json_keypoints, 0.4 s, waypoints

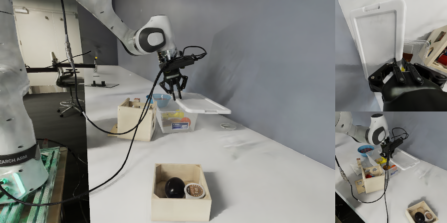R 607 66 162, 26 -3 -97, -95 16 -26, 25. Camera 225 -662 366, 40 86 -32, 91 -41 3
{"arm": {"points": [575.9, 69.4, 277.9, 628.3, 62.7, 167.9, 585.4, 70.1, 156.2]}}

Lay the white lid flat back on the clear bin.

{"arm": {"points": [542.9, 150.2, 287.2, 586.9, 141.1, 175.5, 567.8, 145.3, 169.5]}}
